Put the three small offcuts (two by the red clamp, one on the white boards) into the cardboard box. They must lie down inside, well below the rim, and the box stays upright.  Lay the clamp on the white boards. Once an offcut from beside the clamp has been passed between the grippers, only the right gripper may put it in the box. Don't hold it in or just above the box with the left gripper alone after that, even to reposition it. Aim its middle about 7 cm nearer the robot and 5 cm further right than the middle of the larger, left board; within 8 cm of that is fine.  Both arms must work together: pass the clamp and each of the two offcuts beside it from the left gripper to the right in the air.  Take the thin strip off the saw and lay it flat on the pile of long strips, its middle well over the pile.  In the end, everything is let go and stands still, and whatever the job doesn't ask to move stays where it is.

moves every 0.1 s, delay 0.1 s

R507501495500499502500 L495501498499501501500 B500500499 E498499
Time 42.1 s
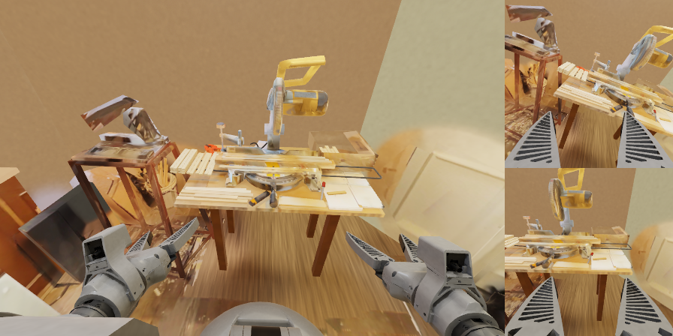C534 R576608338508539592600498492119e549563176 L449604341509541591595470504119e455564178 E500533

R513502489500499505500 L490501495497503502500
R524505479500498510500 L485500492496506503494e474502499
R534507472500497513500e513491493 L481499491495507504494e465502500
R535512478499498515500e527502497 L479500490493508506492
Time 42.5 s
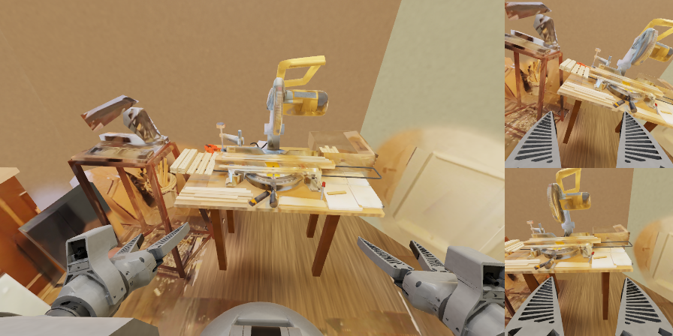C534 R583608332501538592600509495119e550563176 L443605338512546588596474501114e449564178 E500533

R529516487497497517500 L478500490493509506495
R513519510495498518500 L477499489493510506491e461503507
R500522529493500517500 L474501488493510506494e452494506
R489520543492500514500 L467504484490511508489
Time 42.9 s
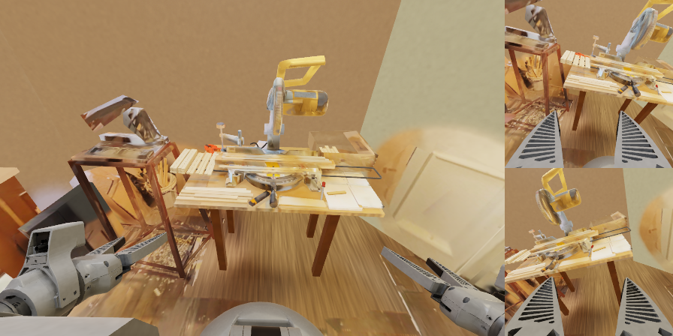C534 R593615330490542590594533495119e562570179 L431605333517556581598482492102e435564181 E500533

R483519549491500512500 L463504481489513509492
R484512541494500508500 L460503481488514509487e439456508
R487506531497500505500 L459505478487514509492e442442509
R493502516499500503500 L460506478487514509488
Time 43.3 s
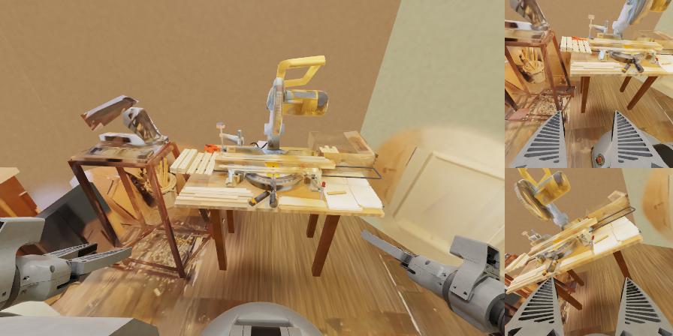C534 R589622346484549586588546490119e573588194 L415606326521570568597493477085e414553185 E500533

R497500506 L461506479488513509493
L470505484491510507493
L480505488493507505500
L490503494497504503500
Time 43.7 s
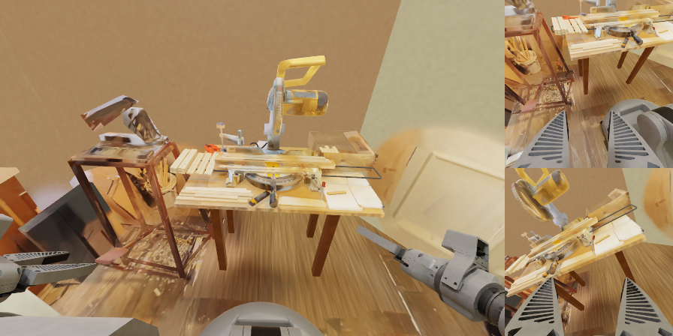C534 R588623348484549586587548489119e573591198 L401607320522581554593499463073e401535189 E500533

L497501498
hold
hold
B505501496
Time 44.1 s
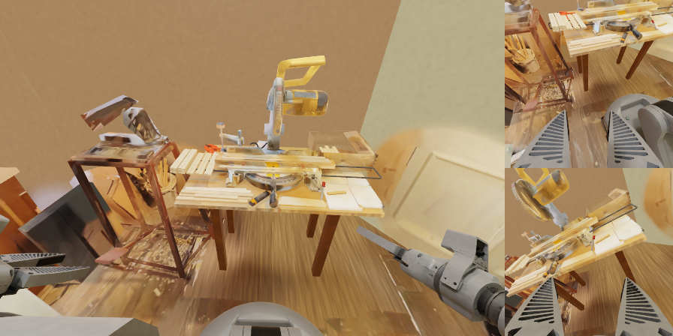C534 R588623348484549586587548489119e573591198 L399607319522582553592500461072e399532191 E500533

B509503493
B514504490
B518506488
B520507488
B521507488
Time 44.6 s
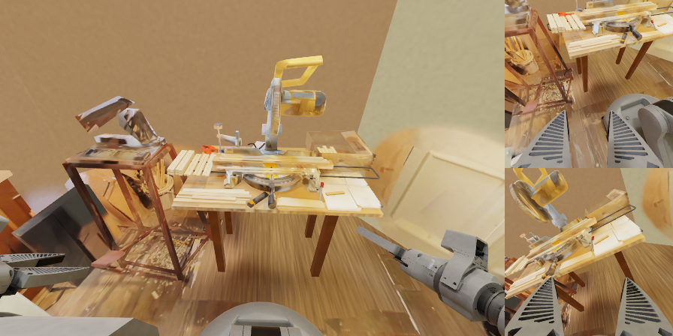C533 R589624346483549586587548490119e575591196 L400608316522582553592500461072e401533187 E500533

B521508488
B521508488
B521508488
B521508488
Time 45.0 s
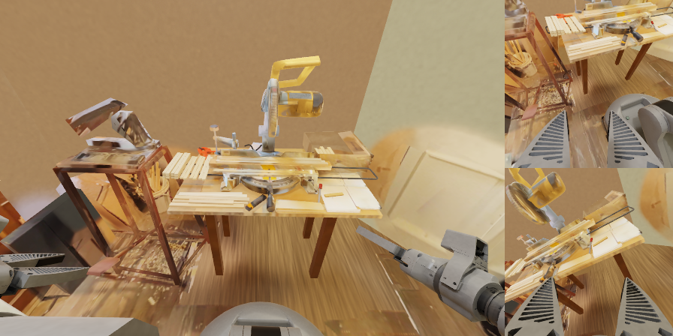C534 R588624347483549586587548490119e574592197 L399609317522582553592501461072e400534189 E500533

B521508488
B520508488
B520508488
B520508488
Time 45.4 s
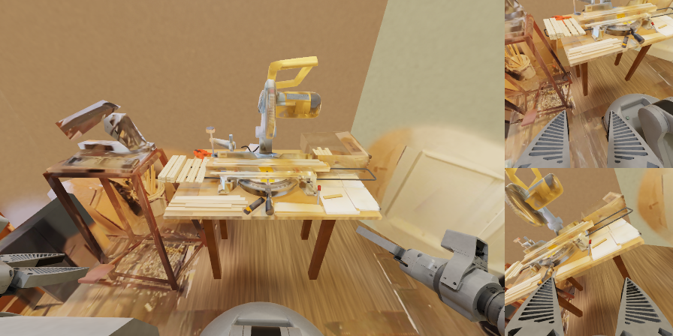C534 R585624345484549586587548489119e569592195 L396608317523582552592501460072e395533188 E500533

B521508488
B521508488
B521508487
B521508487
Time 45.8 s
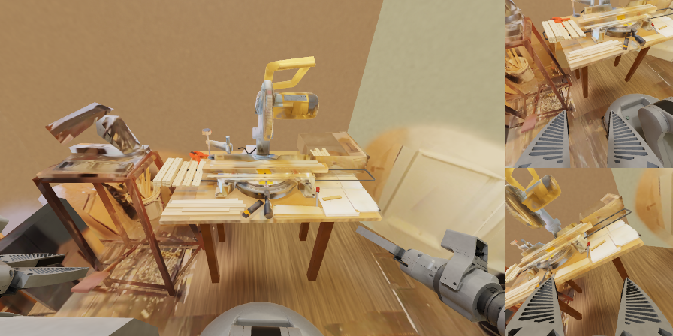C534 R588627347483549586587548490119e574595197 L400612317522582553592501461072e400536188 E500533

B521507488
B521508488
B520508488
B520508488
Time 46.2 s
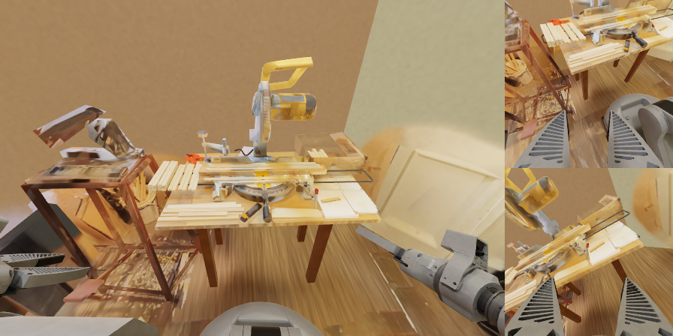C533 R585622345484549586587548489119e570590195 L396607317522582552592501460072e396532188 E500533

B520508488
B520508488
B521508488
B521508488
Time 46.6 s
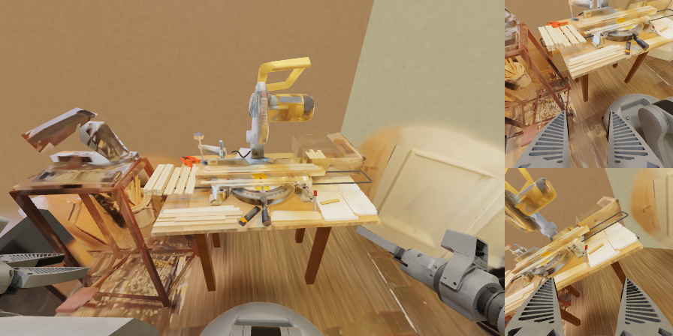C534 R588627347483549586587548490119e574595197 L400612317522582553592501461072e400537188 E500533

B521508488
B521508487
B521508488
B520508487
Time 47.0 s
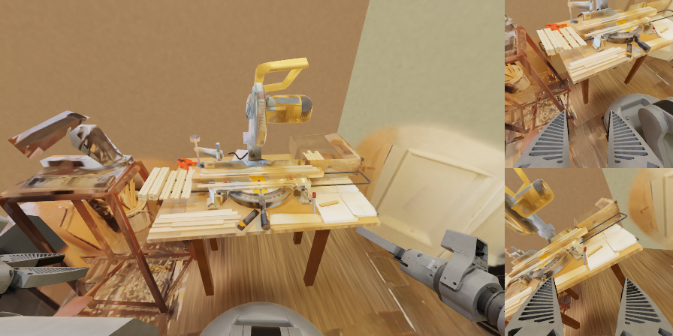C533 R586624342483549586587548490119e572592192 L397608312522582553592501461072e398533184 E500533

B520508488
B520508488
B520508488
B521508488
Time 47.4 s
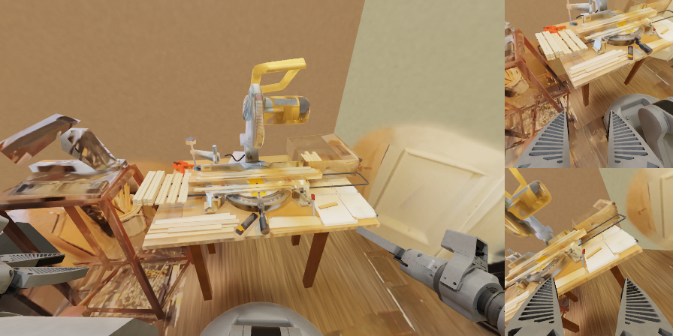C534 R586623346484549586587548489119e571591196 L398607318523582552592501460072e397532189 E500533

B521508488
B521508488
B521508488
B520508488
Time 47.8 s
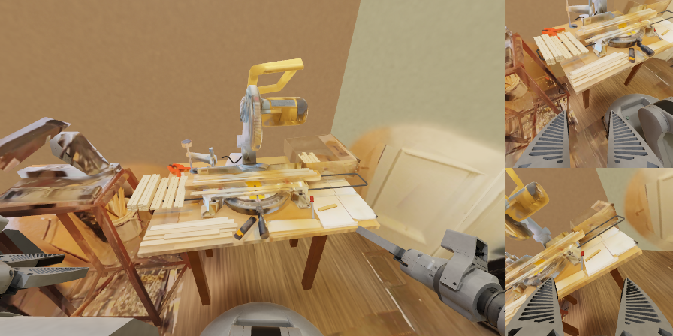C533 R588622346483549585587548490119e575589196 L400606315522582553592501461072e401531186 E500533

B520508488
B520508488
B520508488
B520508488
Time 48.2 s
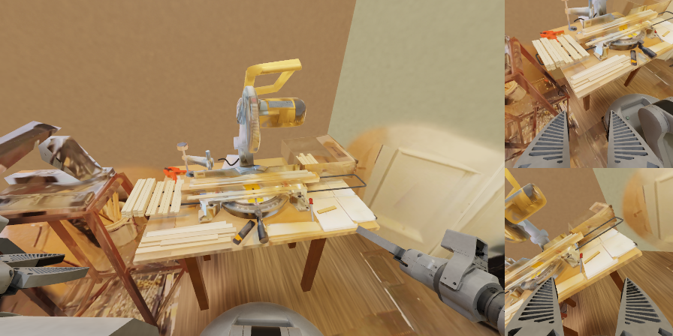C534 R587624343483549586587548490119e573592193 L399608313522582553592501461072e399533185 E500533

B521508488
B521508488
B521508487
B520508487
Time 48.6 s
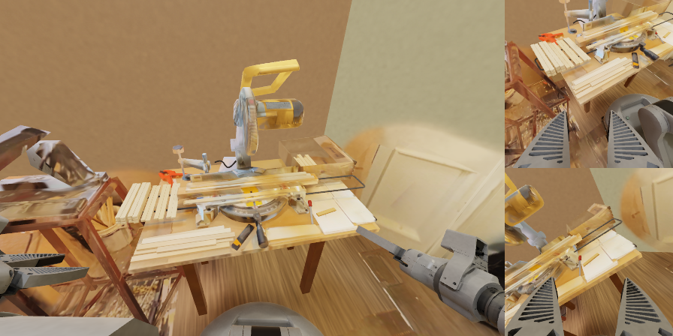C534 R593620345484549586587548489119e578587195 L404604315522582553592501460072e404529187 E500533

B520508488
B520508488
B520508488
B520508488
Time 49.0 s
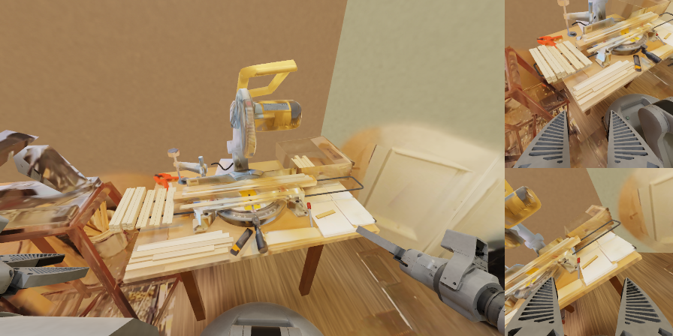C534 R589623344482549585587548491119e578591194 L402608310521582553593501462072e405533182 E500533

B520508488
B520508488
B520508488
B520508488
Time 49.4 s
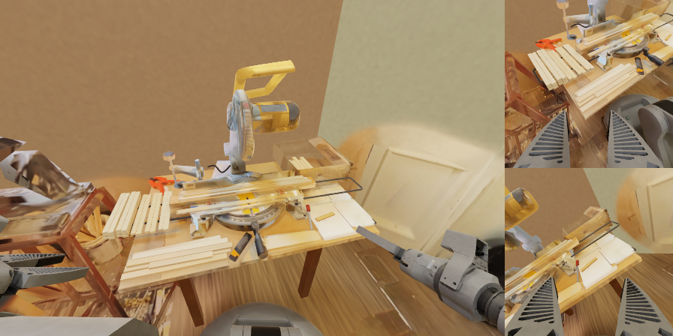C533 R590621348484549586587548489119e575589198 L401605319522582553592501460072e401530190 E500533

B521508488
B521508488
B521508488
B520508488
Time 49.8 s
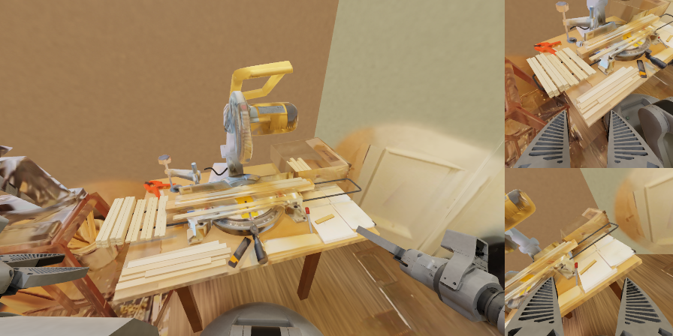C533 R582618349483549586587548490119e568586199 L394603319522582553592501461072e394528190 E500533

B520507488
B520507488
B520507488
B521507488
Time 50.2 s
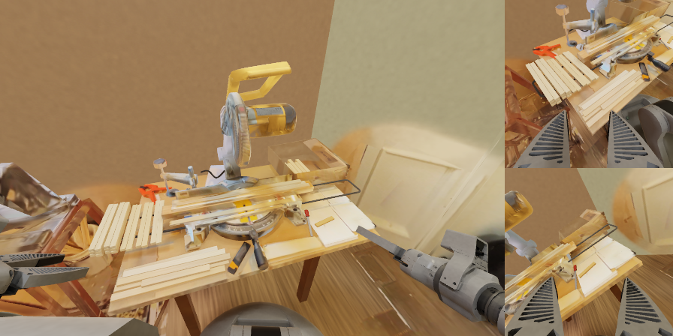C533 R588615348483549586587548490119e575583198 L400600318522582553592501461072e401525190 E500533

B521507488
B521506488
B521506488
B521506488
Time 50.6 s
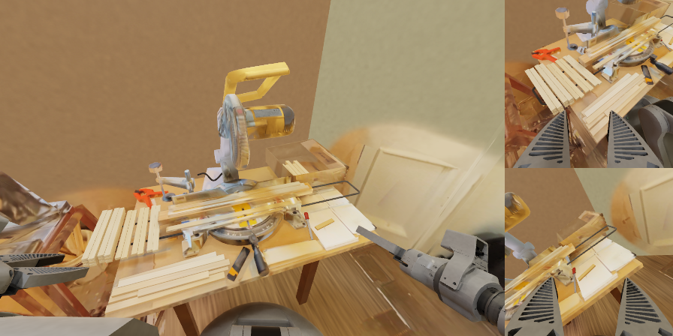C533 R589623347483549586587548490119e575590197 L400607317522582553592501461072e401532188 E500533

B521505488
B521505488
B521505488
B521505487
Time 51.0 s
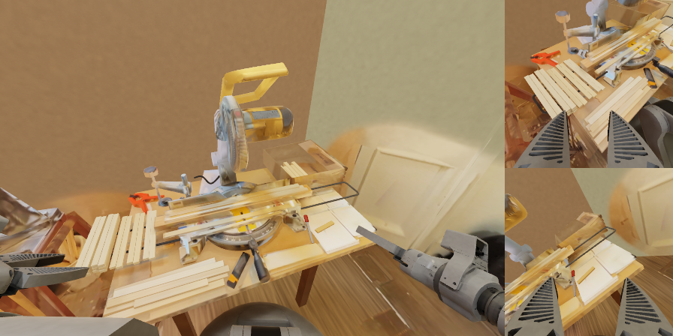C534 R586624345483549586587548490119e572592195 L398609315522582553592501461072e398534186 E500533

B521505487
B522504488
B522504488
B522504488
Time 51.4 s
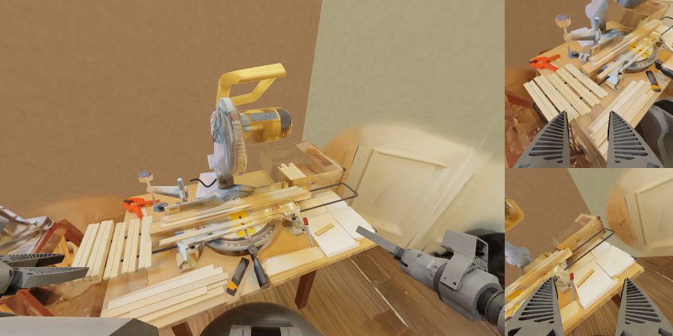C533 R586617350483549586587548490119e572585200 L398602320522582553592501461072e398527192 E500533

B522505488
B521505488
B521505488
B521505488
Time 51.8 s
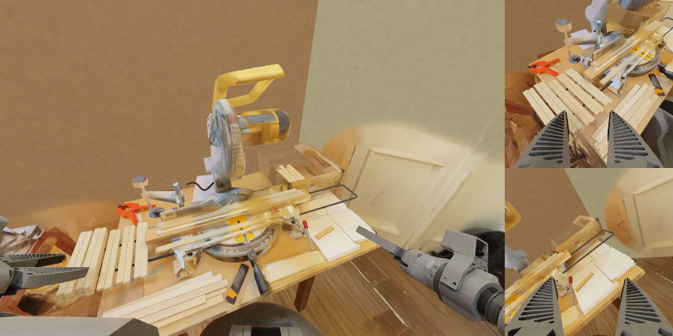C533 R587620346484549586587548489119e573587196 L399604317522582553592501460072e399529188 E500533

B522504488
B522504488
B522504488
B522505488
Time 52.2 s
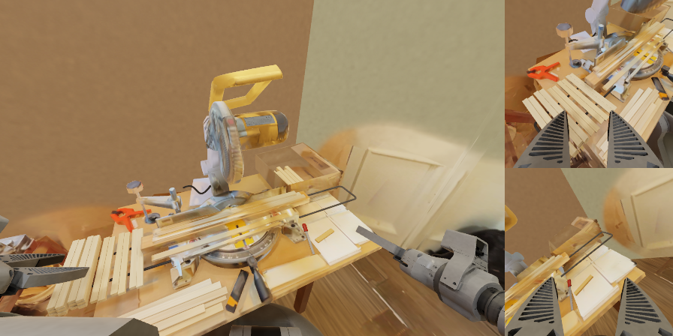C534 R587624344483549586587548490119e574592194 L399609314522582553592501461072e400534185 E500533

B522505488
B522505488
B522505488
B521505487
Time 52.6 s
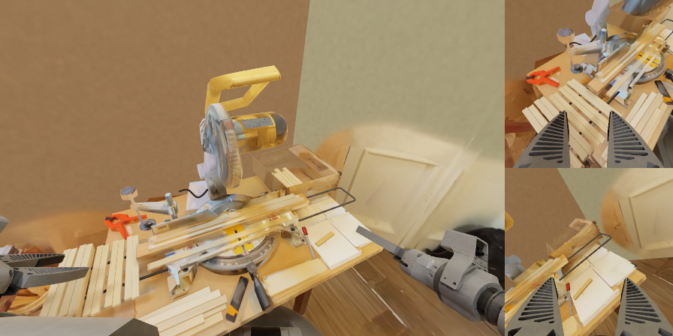C534 R589622343483549586587548490119e575590193 L400607313522582553592501461072e401532185 E500533

B521505488
B521505488
B521505488
B522504488
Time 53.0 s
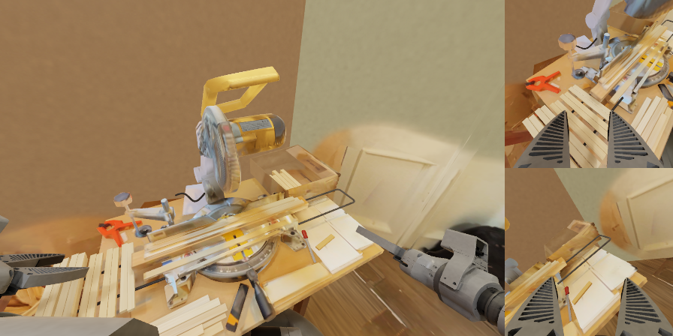C533 R588622350483549586587548490119e574590199 L400606319522582553592501461072e400531191 E500533

B522504488
B522504488
B522505488
B522505488
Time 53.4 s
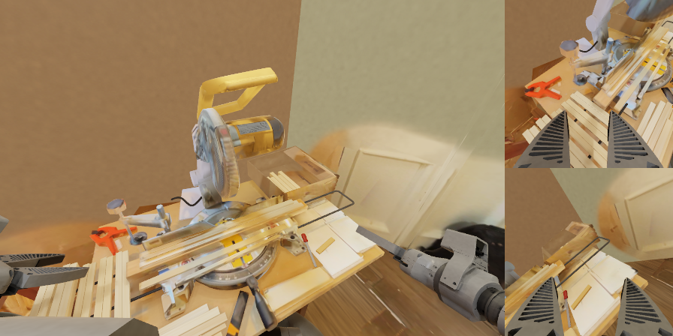C533 R586625347483549586587548490119e572593197 L397610317522582553592501461072e398535188 E500533

B522505488
B522505488
B522505488
B517503491
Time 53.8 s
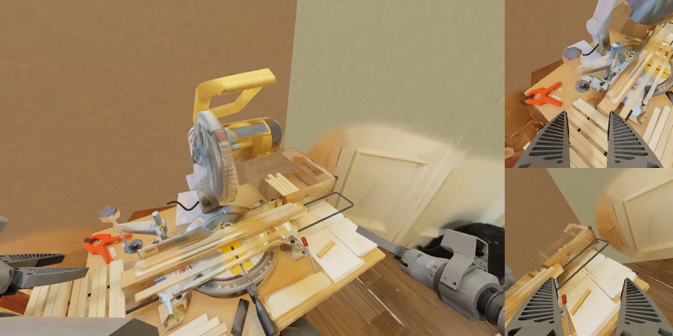C534 R584622345484549586587548489119e569590195 L396607316522582552592501460072e395532187 E500533

B512502495
B507501497
hold
hold
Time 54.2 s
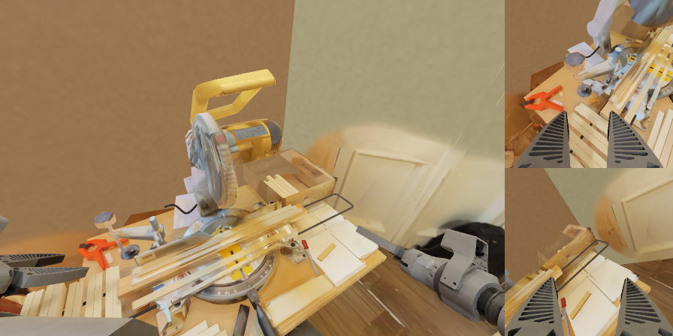C533 R587621344484549586587548489119e573589195 L399605315522582553592501460072e398530187 E500533

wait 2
R498505502497501498489 L496504507498503501500
R495511503495502496489 L493508514497506502500
R489517507493502492468 L489516526496511504491
R488524509491504489474 L485521534494515505491
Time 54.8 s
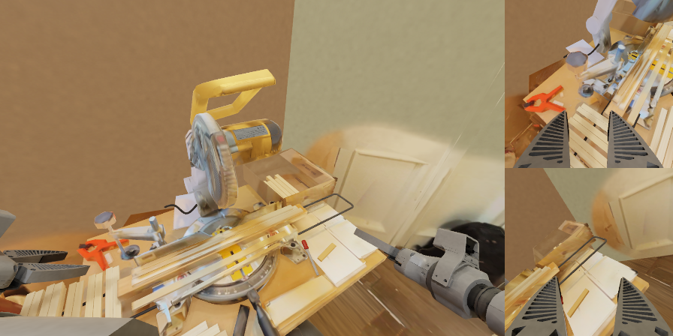C533 R586625345487554583589544485099e571590197 L397608319523584549589501455070e393528194 E500533

R485523510491505487466 L483523541493518506490
R482522510491506486479 L483525544493520506494
R478517508492507486481 L484526544493519506493
R475512506494508486493 L484526543494518506500
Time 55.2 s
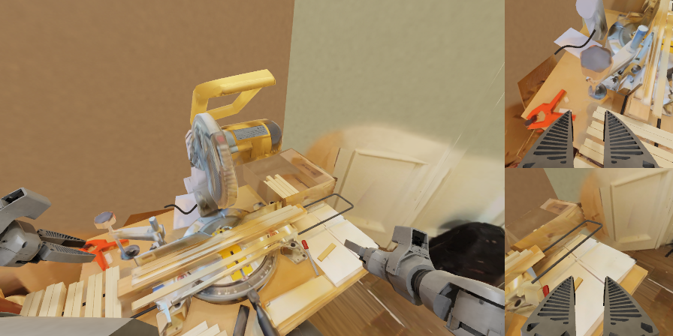C533 R578637348504568574593524473053e564595205 L390618335527590535576503435055e380523221 E500533

R473507503497509487495e469501506 L485524540494517506500
R472506500498509488500e467497502 L485522539495517506500
R478509502498509490500 L490514531497512505500
R483512507498508491500 L494507522498507503500
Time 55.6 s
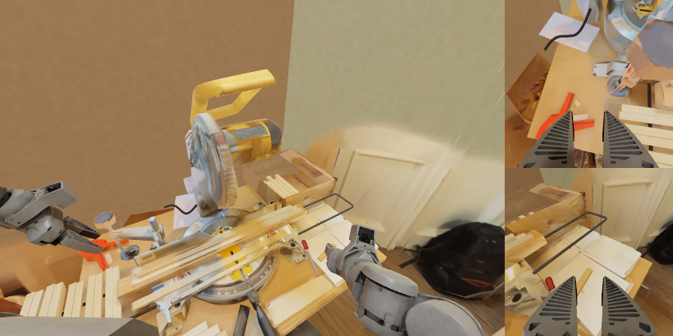C533 R566641348525570567592504462047e552596209 L384629349526594521560502420053e379520249 E500533

R493513512499505495500 L497505513499505502500
R501514516500502498500e480499511 L495490525503504501500
R506508510e479495504 L496483531505503501500
R499504502 L495485529504503501500
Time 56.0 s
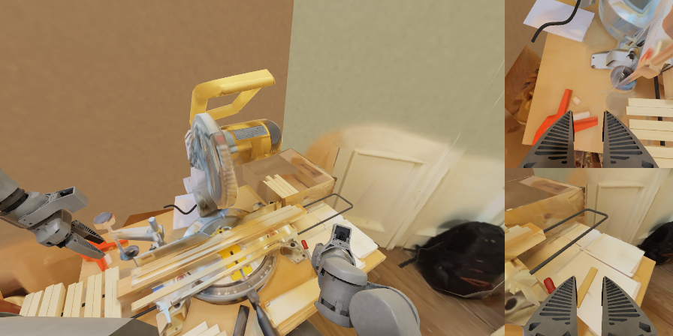C533 R564646352533568565590497457047e545597213 L383636348525596514554498416053e380524258 E500533

R501502498 L495491523502503501500
R502502498 L494486529504503502500
R502501499e492496498 L494487529504504502500
R502501499e492496498 L495492524502504501500
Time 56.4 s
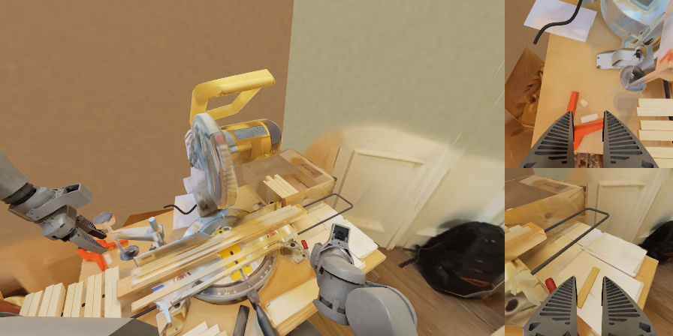C533 R563647353533569565590498457047e542596214 L382638353524597511550498413053e381528264 E500533

R501501498 L494490531503505501500e500523515
R502500499 L497495532503505501500
L501504529502505500500
L500508525502505501500
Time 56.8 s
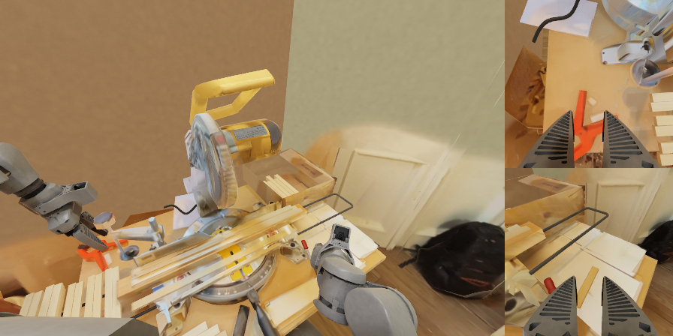C533 R563647353533569565590498457047e541595213 L379641358521597507543497410053e382535271 E500533

L500507524503503501500
L504514516
L504511508
L501503505e501498506
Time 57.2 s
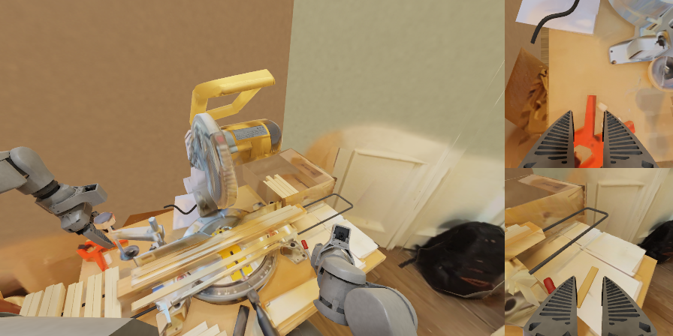C533 R564647353533569564590497457047e540595213 L380646364521597508540499408053e384539277 E500533

L499499503e500495504
L497494506
L499496505
L499497503
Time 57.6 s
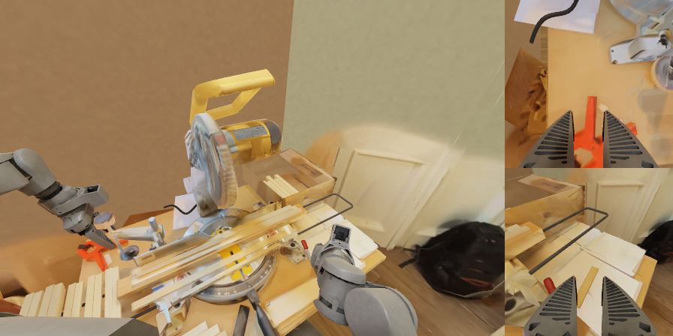C533 R564647353533569565590497457047e540595213 L380647364521597508540499408053e384538278 E500533

L500498502
L500499502
hold
hold
